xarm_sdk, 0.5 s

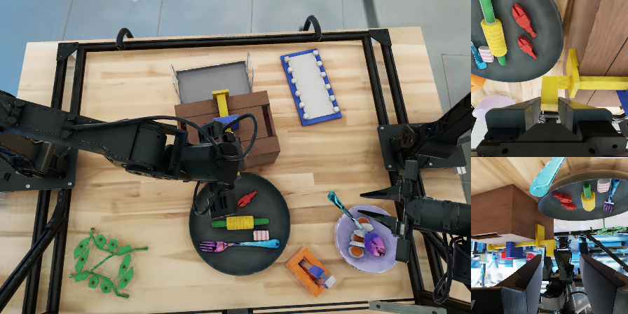R -152 -265 177, 27 82 -50, -95 31 0, 29. L -66 -8 151, 7 -57 -82, 99 13 0, 21. Camera -201 -3 748, 27 -1 -96, -5 -100 0
right.set_servo_cartesian([-151.7, -264.9, 177.2, 179.6, 60.1, -108.4])
right.set_gripper_position(305)
left.set_servo_cartesian([-65.8, -7.7, 150.8, -179.9, 34.9, 97.4])
left.set_gripper_position(222)

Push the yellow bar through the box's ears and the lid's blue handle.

right.set_servo_cartesian([-151.9, -264.8, 177.4, 179.6, 60.1, -108.4])
right.set_gripper_position(314)
left.set_servo_cartesian([-60.7, -6.8, 150.3, -180.1, 35.0, 97.2])
left.set_gripper_position(0)
